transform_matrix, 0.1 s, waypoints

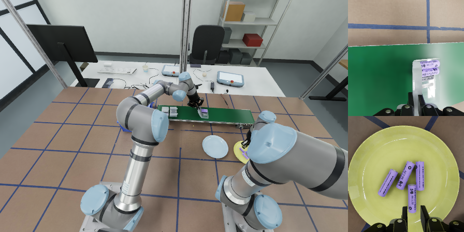R 399 -444 69, 0 0 -100, -54 84 0, 21. L 678 -130 134, -1 -42 -91, -2 -91 42, 9. Camera -115 29 936, 66 3 -75, 6 -100 2
right matrix: -0.839 -0.544 -0.002 0.399 -0.544 0.839 0.002 -0.444 0.001 0.003 -1.000 0.069; gripper: 0.021
left matrix: 1.000 -0.019 -0.012 0.678 -0.022 -0.906 -0.423 -0.130 -0.002 0.423 -0.906 0.134; gripper: 0.009

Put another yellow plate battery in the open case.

right matrix: -0.833 -0.554 0.000 0.397 -0.554 0.833 0.001 -0.445 -0.001 0.000 -1.000 0.058
left matrix: 1.000 -0.008 -0.013 0.678 -0.013 -0.908 -0.418 -0.130 -0.009 0.419 -0.908 0.134; gripper: 0.000
